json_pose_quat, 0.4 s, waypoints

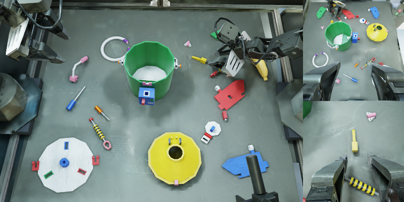R 176 -181 36, 33 62 -71, 90 -44 4, 33. L 15 218 306, 0 -63 -77, -100 -1 0, 57. Camera -374 3 836, 44 2 -90, 3 -100 -1
{"right": {"position": [0.176, -0.181, 0.036], "rotation": [0.186, -0.781, -0.495, -0.332], "gripper": 0.033}, "left": {"position": [0.015, 0.218, 0.306], "rotation": [0.237, 0.668, -0.664, 0.239], "gripper": 0.057}}

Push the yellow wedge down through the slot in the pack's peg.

{"right": {"position": [0.186, -0.159, 0.015], "rotation": [0.187, -0.779, -0.498, -0.332]}, "left": {"position": [0.014, 0.218, 0.306], "rotation": [0.237, 0.668, -0.664, 0.238], "gripper": 0.058}}
